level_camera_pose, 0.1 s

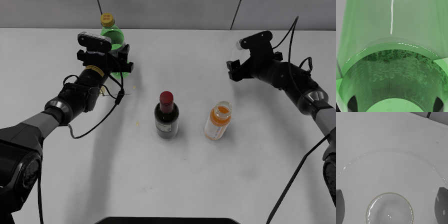R 205 758 437, -27 73 63, 92 0 40, 71. L -143 734 465, 25 43 87, 96 0 -27, 58. Camera 858, 0 94 35, 100 0 0
R551690359473573563592500540071 L464683366525543587596500473058

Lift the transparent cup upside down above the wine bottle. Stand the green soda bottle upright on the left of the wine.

R551688359472572563592500540067 L465676368526535590596500473055
